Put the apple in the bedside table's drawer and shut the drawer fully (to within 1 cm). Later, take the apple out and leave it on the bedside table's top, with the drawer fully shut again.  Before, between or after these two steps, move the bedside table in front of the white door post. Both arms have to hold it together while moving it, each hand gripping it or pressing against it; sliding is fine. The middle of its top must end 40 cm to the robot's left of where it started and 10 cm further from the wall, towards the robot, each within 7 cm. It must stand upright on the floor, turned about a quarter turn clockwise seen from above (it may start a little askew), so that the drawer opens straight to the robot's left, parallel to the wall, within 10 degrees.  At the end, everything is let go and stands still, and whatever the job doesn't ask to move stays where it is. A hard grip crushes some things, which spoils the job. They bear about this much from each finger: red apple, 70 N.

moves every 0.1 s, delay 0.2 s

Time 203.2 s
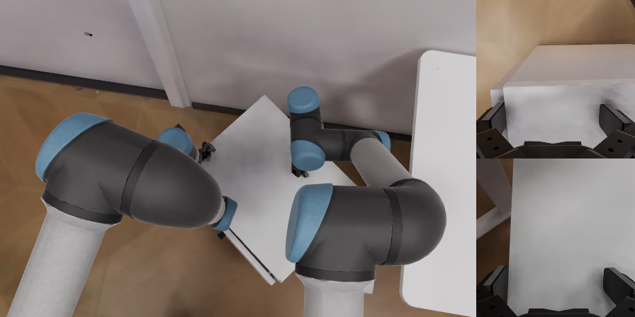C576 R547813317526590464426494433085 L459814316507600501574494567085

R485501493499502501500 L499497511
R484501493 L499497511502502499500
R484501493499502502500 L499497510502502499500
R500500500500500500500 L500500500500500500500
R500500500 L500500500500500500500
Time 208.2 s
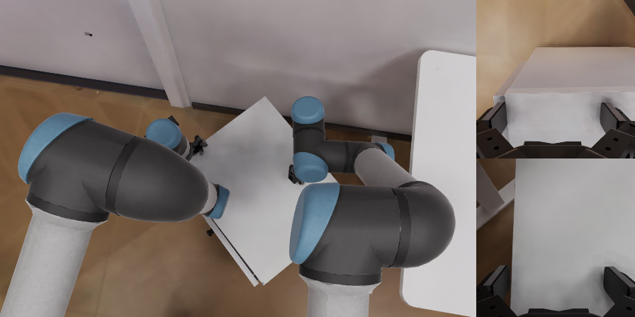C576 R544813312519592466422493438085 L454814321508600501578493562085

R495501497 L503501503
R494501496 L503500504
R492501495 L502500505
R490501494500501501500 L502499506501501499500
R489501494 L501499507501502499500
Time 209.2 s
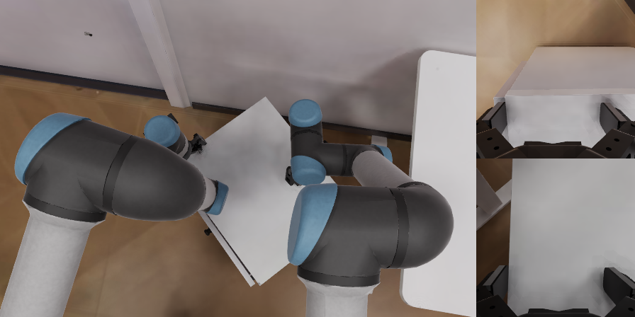C576 R543813311518592467420494441085 L453814323508600500580494560085

R485501493 L498500508
R484501494499502502500 L498500508501502499500
R485500494499502502500 L499500508501502499500
R484500493 L499500507501503499500
R484500493499502501500 L498501507501503500500
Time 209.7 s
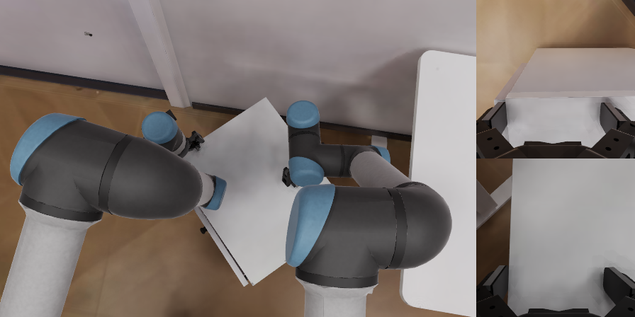C576 R540813309517592466417494444085 L451814325508600500582493557085

R500500500500500500500 L500500500500500500500
R500500500 L500500500500500500500
R505501503 L502499500
R501501501 L501500502
hold
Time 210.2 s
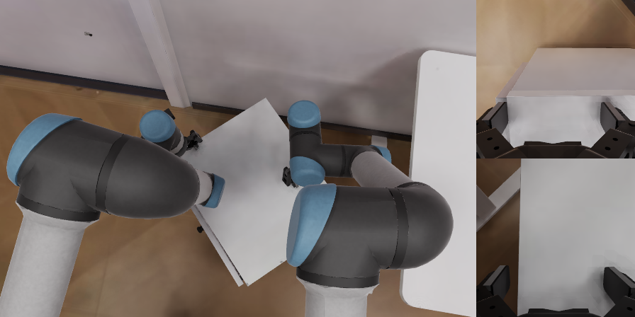C576 R541813310517592466417495445085 L450813326508600499583494555085

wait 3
R498502499501500502500 L499500500
R497502498502500504500 L498500499
R496502498503501505500 L502501494
R497501499504501504500 L506503489
R498500500503501502500 L506503491
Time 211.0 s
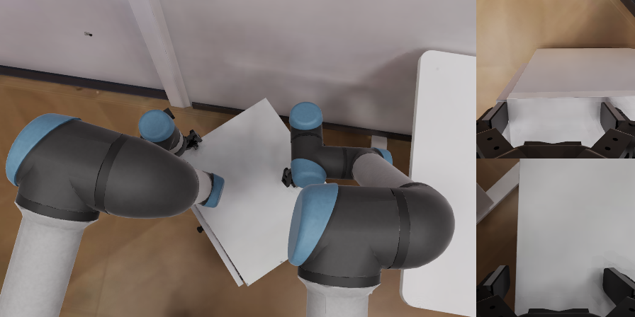C576 R540814309513594467417492445085 L449813326508600500583493555085

L506503490
R501497502 L507504487
R501497502 L507504488
R500497501 L504504493
R499498500 L503503496
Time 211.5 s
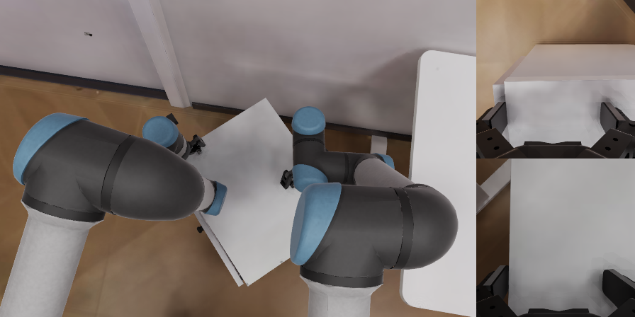C576 R539814309511595470417492445085 L452814322508600500583493555085

R498499499 L503503497
R497500498 L504503498
R496501498 L504502498
R496501498 L505502499
R494501497 L505502500
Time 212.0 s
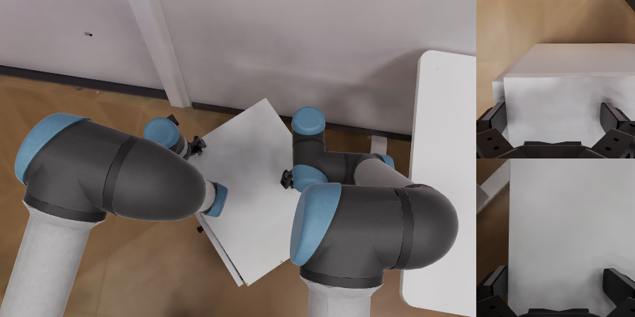C576 R539814308511595470417492445085 L452814322508600500583493555085

R493501496 L504501500
R491501494 L504501501
R489501493 L503500503500501499500
R488501493499501500500 L502500504501502499500
R487501493 L501500505
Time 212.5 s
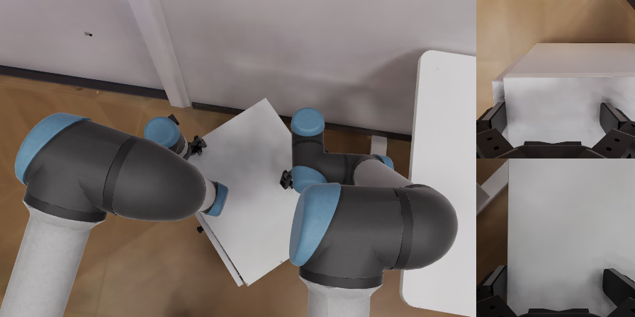C576 R539814308512595471416494446085 L452814322508600499583494555085

R486501493499502501500 L501500505501503499500
R485501493 L500500506
R500500500500500500500 L500500500500500500500
R500500500 L500500500500500500500
R509501504 L503500500
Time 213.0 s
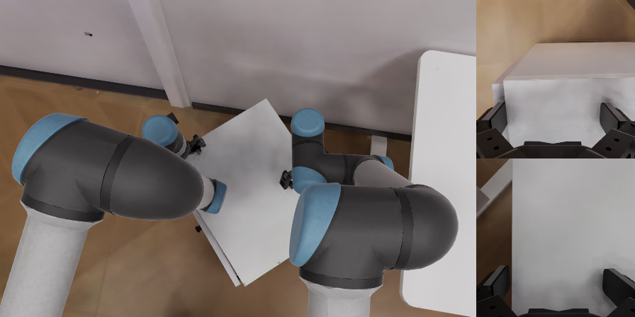C576 R538814307512595470415494448085 L451814323508600499585493553085

R504501503 L503500500
R502502501
R500502499
R500502499
R496502497499500501500 L500500499
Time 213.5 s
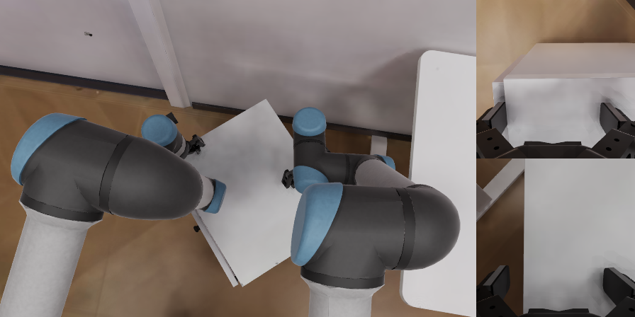C576 R540814308512595471415494448085 L451814323508600499585493553085

R493502495498499503500 L499500498
R494502495 L499501498
R497501497 L500503499
R498501497 L501503499
R496501497 L501503499
R495501496 L502501500
R495501496 L502501500
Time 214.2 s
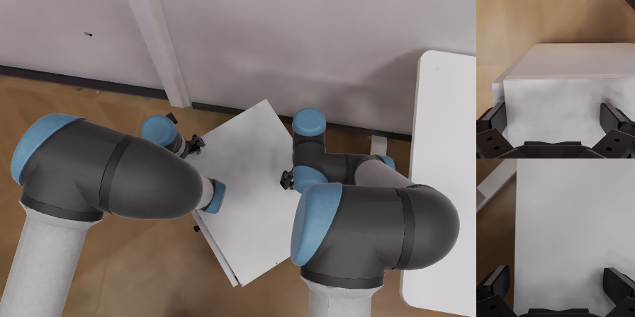C576 R538814307510595469416492447084 L451814323508600500585493552085

R496501496 L503501501
R496501497 L503501501
R495501496 L503500502
R493501495 L503500503
R491502494500501500500 L503500504
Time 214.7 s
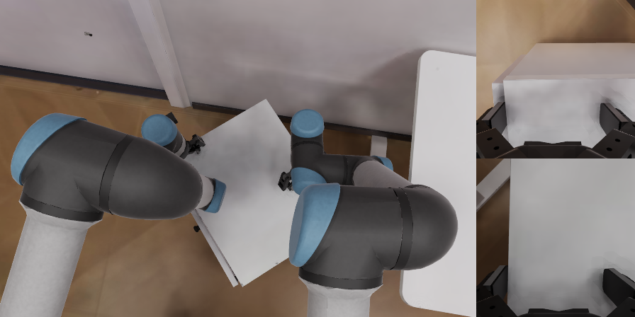C576 R538814307510595470416492447085 L451814323508600499585494553085

R489502493 L502499505501501499500
R488501492499501500500 L501499506
R487501492498501501500 L500499507501502499500
R486500492 L499499507501503500500
R485500492499502501500 L499499507501503500500
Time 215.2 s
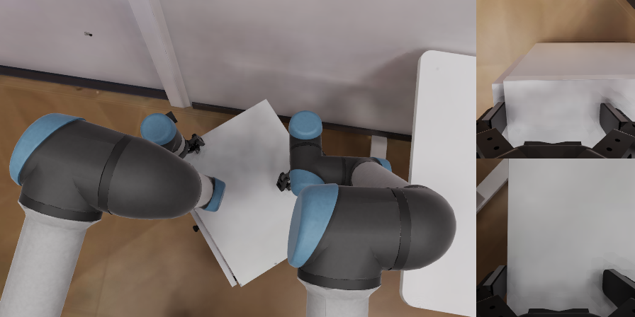C576 R537814306511595470414494449085 L450814324508600499585493552085

R484500492 L498500507501503500500
R500500500500500500500 L500500500500500500500
R500500500 L500500500
R512499504 L498497499
R505500501 L500497499
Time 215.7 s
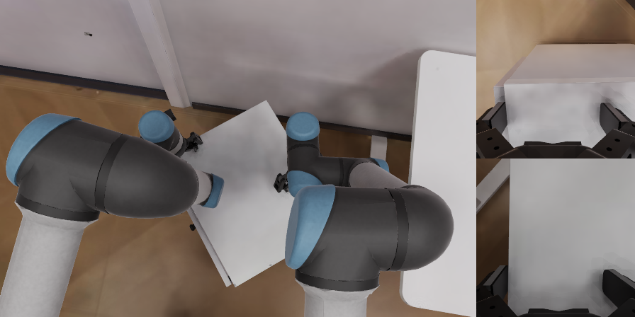C576 R537814306511595470413494451085 L448814325508600499587494549085

R502501498 L498498500
hold
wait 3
R495499497
R491498494 L499500498500501499500
R493498495 L499502499
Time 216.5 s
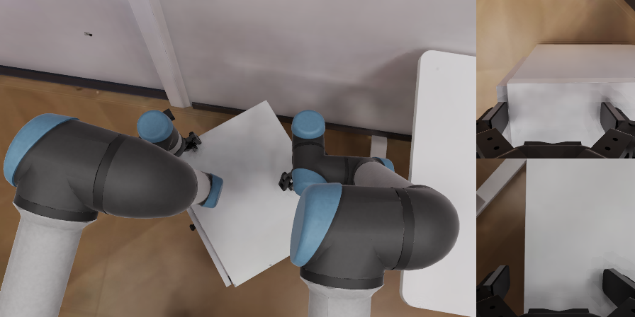C576 R538814306510595470414493450085 L448813325508600499586494550085

R497498499 L500505499
R498498501 L501505500
R496498500 L501504499
R495498499 L501502499
R496499499 L501502500
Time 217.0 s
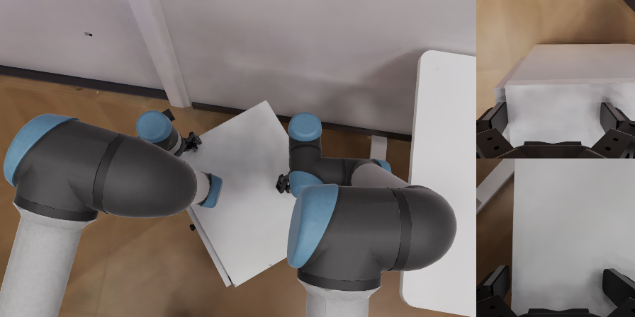C576 R536814304510595469414493450085 L449814325509600499587492549085

R496499499 L502502500
R495499498 L502502500
R494499497 L502501501
R493499497500500501500 L502501502
R491499496 L501501503
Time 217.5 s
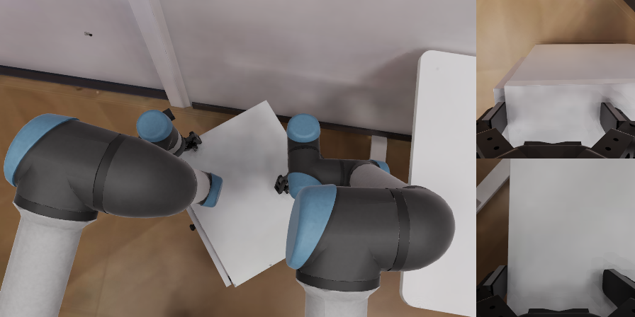C576 R536814304511595470413494450085 L449814325509600499587493549085

R489499495499501501500 L501501504500501500500
R487499494 L500500505501502500500
R487499494499502501500 L499500505
R486499495 L498500506501502500500
R485498495500502502500 L498501506501503500500
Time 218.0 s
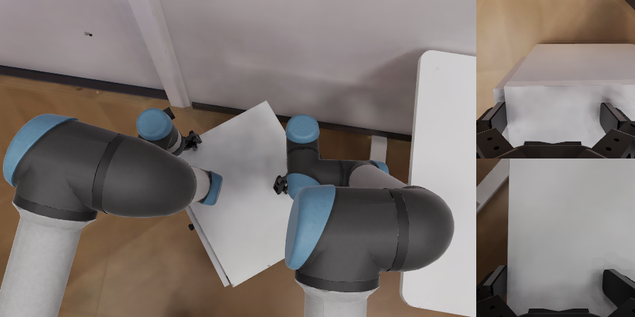C576 R535814303510595470412494452085 L448814326508600499588493548085

R484498495 L498501507501503500500
R483498495500502502500 L498501507
R483499496 L497501507500502500500
R483499495499502501500 L497501506500503500500
R483498496 L498501506501503500500
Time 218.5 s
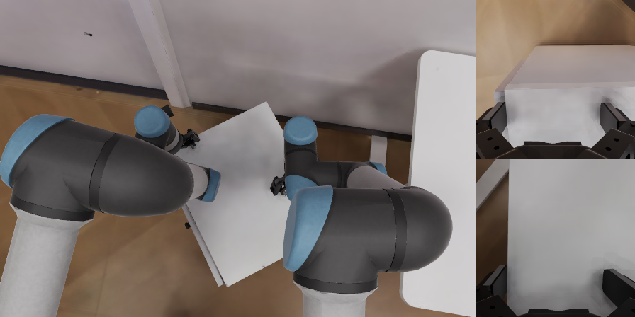C576 R532814302509595469411494456085 L446814328508600499589493545085

R483498496500502501500 L498501506501503500500
R483499496 L498501507
R483499496500502502500 L498501507500503500500
R483498497 L498501507
R483498497500502502500 L498501506501503500500
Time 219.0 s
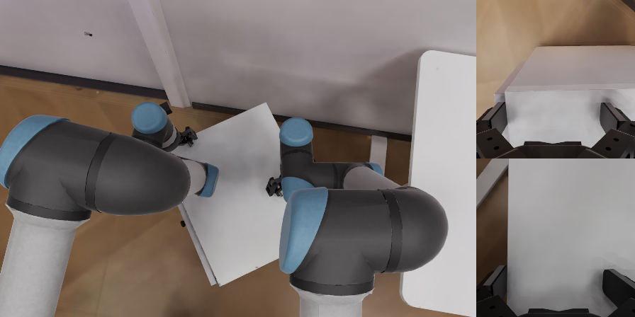C576 R530814301509595469409495458085 L445814330508600498591494542085

R482498497 L498501507
R482498497500502502500 L498501506501503499500
R482498497 L498502507
R483498498500502502500 L498502506501503499500
R483498498 L499502506500503500500
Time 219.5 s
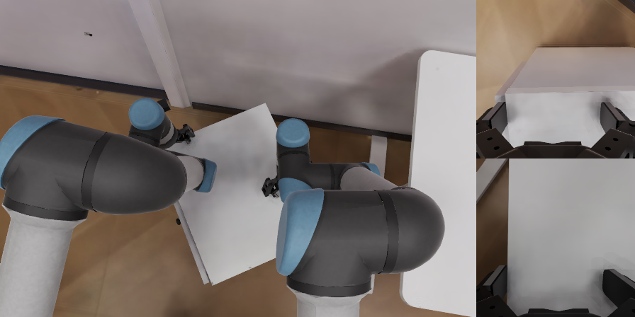C576 R527814300507595468408494462085 L443813332508600498592493539085

R482498498500502502500 L499501506500503500500
R500500500500500500500 L500500500500500500500
R500500500500500500500 L500500500500500500500
R503500500
R504500500 L501501502
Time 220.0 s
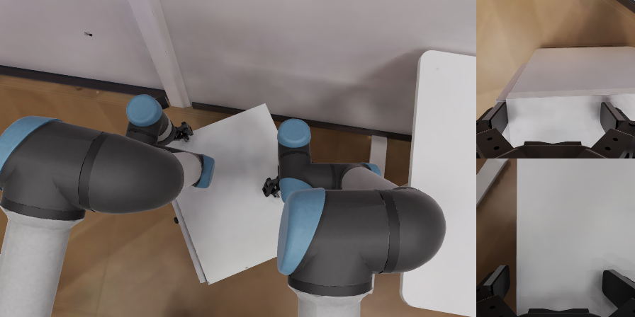C576 R528814300507594468407495463085 L442813333508600498593493537085

hold
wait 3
R498499499503499503500 L498501499500499500500
R496499499506498506500 L496501499500498499500
R496498499509499507500 L499502494
R496498501510500505500 L503503488
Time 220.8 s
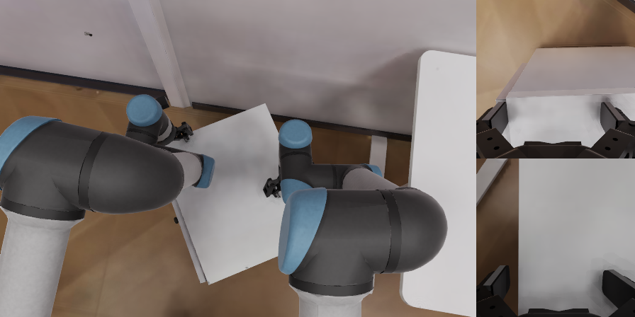C576 R528815299505596471408493462085 L441813334508600498593493537085

R498498502507501503500 L504504489
R500498503503500501500 L504503489
R502497503 L505504487
R502497502 L504504488
R500497502 L503502494
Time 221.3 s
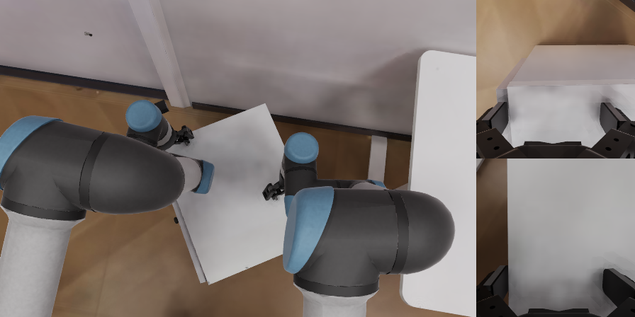C576 R527815299500598479408492462085 L443814330509600499592492538085

R498498501 L502502498
R497498500 L502502498
R497499500 L502501499
R497499499 L502501499
R496499499 L502501499
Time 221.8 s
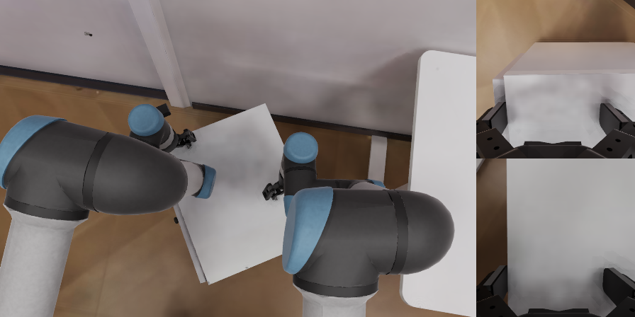C576 R526814299501598479408492462085 L444814329509600499592492538085

R494499498 L502501500
R493499497 L502500501
R491499497500501500500 L501500502
R489499496 L501500503500501501500
R488499496 L500500504
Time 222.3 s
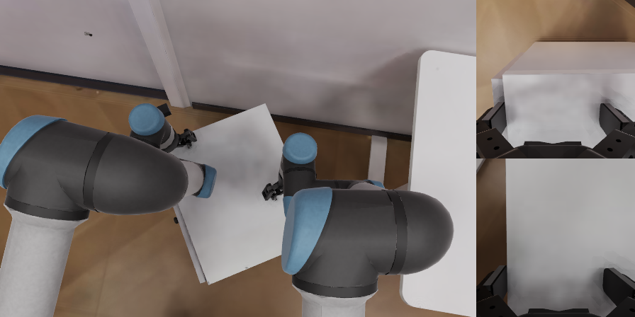C576 R526814299501598480408493462085 L444814329509600498592493538085

R487499496500500501500 L500500505500502500500
R486499497500501501500 L499500506500503499500
R485498497500502502500 L498500506500503500500
R485498497 L498500506501503500500
R500500500500500500500 L500500500500500500500
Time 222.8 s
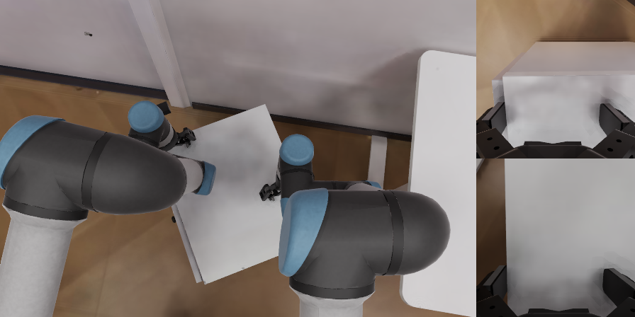C576 R524814298501598480406494465085 L442814330508600497593493535085

R500500500 L500500500
R509497502 L497498499
R503496501 L499498499
R501496500 L498499499
hold
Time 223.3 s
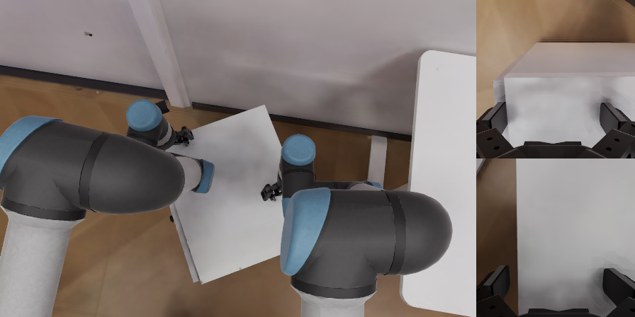C576 R526814298501598480406494465085 L441814331508600498593493535085

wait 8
R498501500503500502500 L500502499
R497502500507500504500 L499504499500501500500
R496503500510500505500 L499504499
R496504500510501504500 L499503499
R497504499506501502500 L500502500
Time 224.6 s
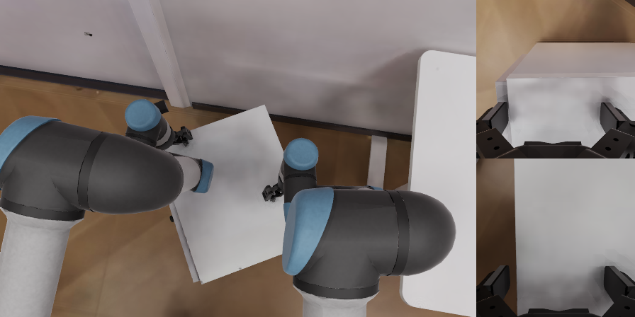C576 R525814298498599487407493465085 L441814331508600498594493534085

R497504498 L501502500
R498503497 L502502500
R497504496 L502502501
R497504496 L502501501
R497504496 L502501501
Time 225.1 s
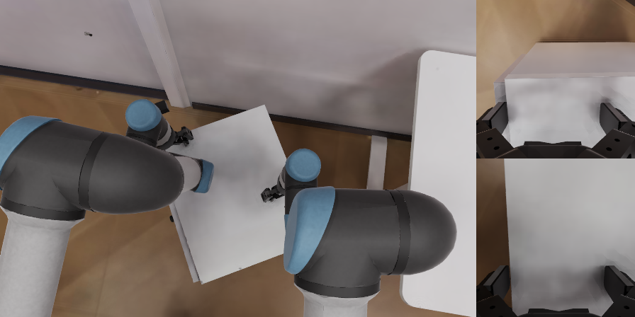C576 R524814298496600492407493465085 L442814331508600498594493534085

R496503496 L501501501
R495503495 L501501502
R493503495 L501500503
R491503494500501501500 L501500505500501500500
R490503494 L500500506501502500500
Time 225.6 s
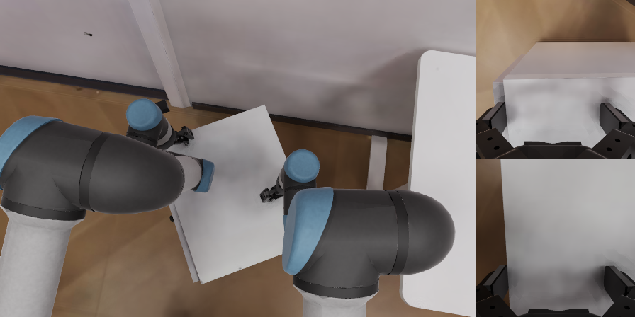C576 R523814298496600493406494465085 L442814331508600497594494534085

R488503494499501501500 L499500507
R487503494499501501500 L498500507501502500500
R486502494499502501500 L497500508501502500500
R485502494 L497500508501503500500
R485502495500502501500 L498500508
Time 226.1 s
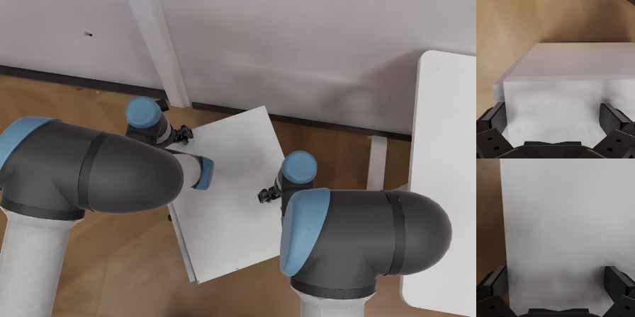C576 R521814297496600493405494468085 L441814332507600497595494532085

R485502495 L498500508501503500500
R485502496500502502500 L498500509
R484502496 L497500509501503499500
R484502496500502502500 L498500509
R484502496 L498500508501503499500
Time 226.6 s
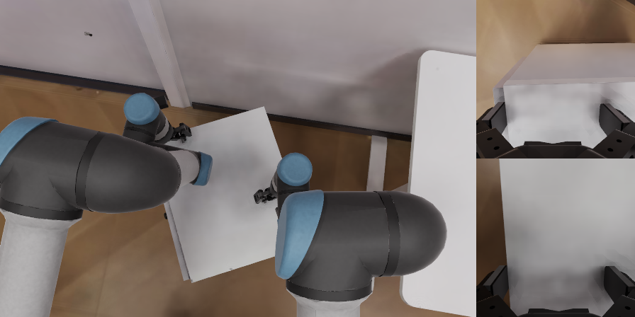C576 R519814297496600493404494472085 L439814335507600497596494528085

R484502496500502501500 L498500508
R484502496 L498500508501503500500
R484502496500502502500 L498500508
R484502497 L499500508501503500500
R500500500500500500500 L500500500500500500500
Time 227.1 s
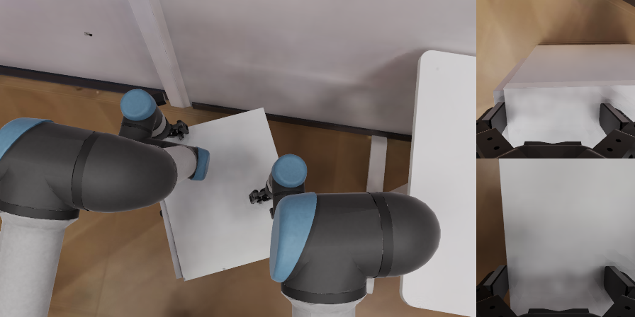C576 R516814296496600493403495475085 L437814337507600497597494525085

R500500500 L500500500
R505501500 L502499500
L503499501
R499502499 L500499502
L501499502
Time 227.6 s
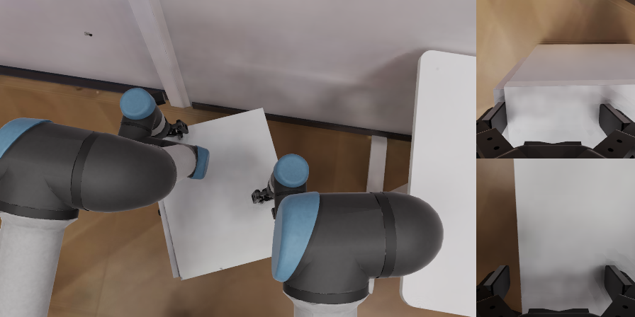C576 R517813296496600493403495475084 L437814337507600496597494525085

R497505498500499501500 L499499502
R494507497499498502500 L497500502501500498500
R494506497 L498500502
R496504498 L500500502
R497503498 L502500501
R496503497 L502500501
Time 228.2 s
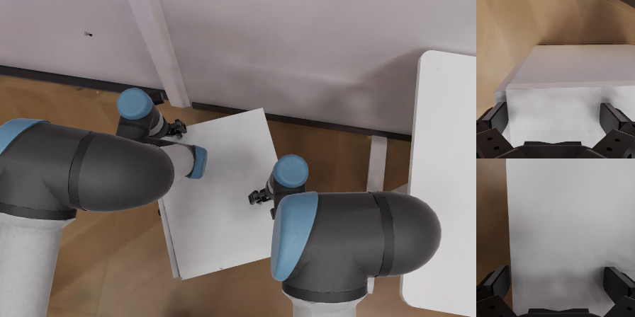C576 R516814296494600493404493474084 L436814337509600497597492525085

R496503497 L502500502
R497502497 L502500502
R496502497 L502499503
R494502497 L502499503
R492502496500501500500 L502499504
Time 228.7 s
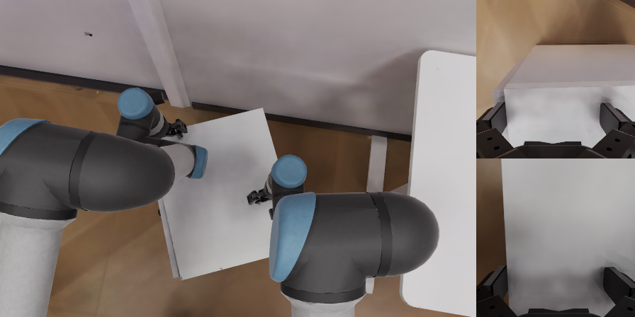C576 R515814295495600493404493474085 L437814337509600497597492525085

R490502496 L501499506
R489501496 L501499507501502500500
R488501496499501501500 L500499507
R487501496 L500499507501503500500
R486501496500502501500 L499499508
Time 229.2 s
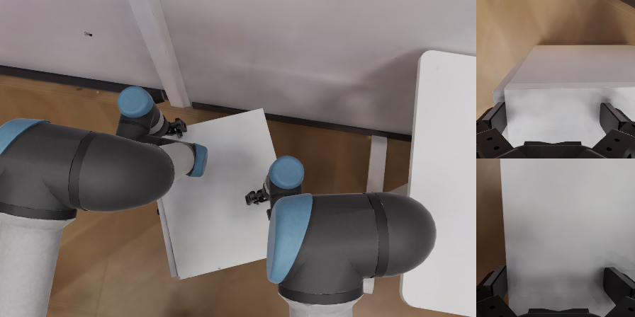C576 R514815295495600493403494476085 L436814338508600497597493523085

R485500497 L499500509501503500500
R485500497500502501500 L499500509
R485501497 L499500509501503500500
R485500498500502502500 L499500508
R485500499 L499500508501503499500
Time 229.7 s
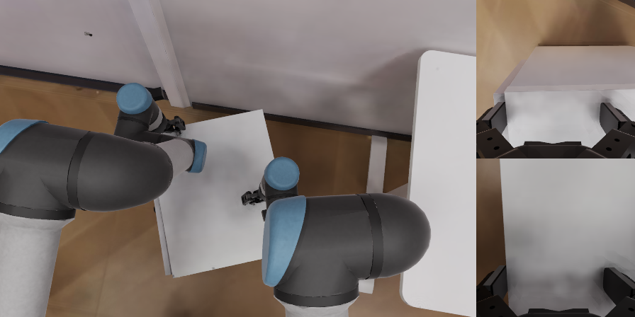C576 R511815294496600493402494480085 L435814341508600497598493520085

R485500499501502502500 L499500508
R484500499 L499501508501503499500
R484500499501502501500 L499501508
R484500499 L499501508501503500500
R500500500500500500500 L500500500500500500500
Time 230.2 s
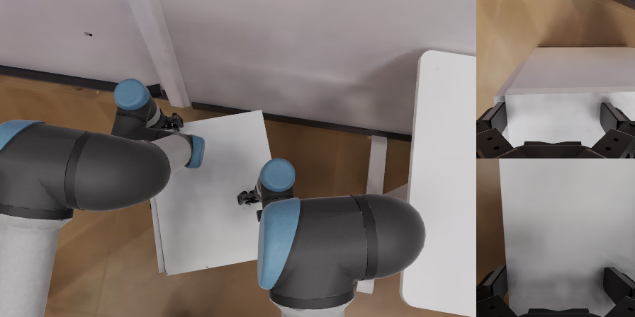C576 R510814294495600494402494483085 L434814343508600497598493517085

R500500500 L500500500
R511500501 L499501500
R506500501
R503500501 L498500502
hold
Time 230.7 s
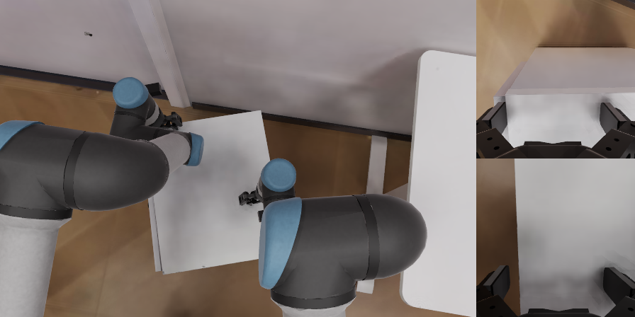C576 R510814294495600493402494483085 L433814344508600497598493517085

hold
R497500500500500501500 L499501500
R494501499 L498501500
R494501499 L499501495
R497501500 L500502489
L502503485
L503502485
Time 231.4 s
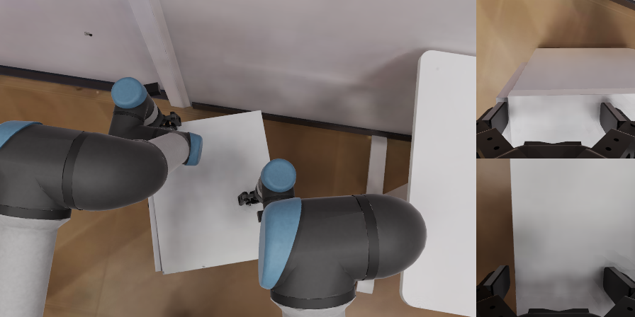C576 R509814294494600494402493483085 L432814342508600497598493517085

R498501499 L503501491
R497501499 L503499497
R496501499 L503498501
R496501499 L503498501
R496501499 L503498502
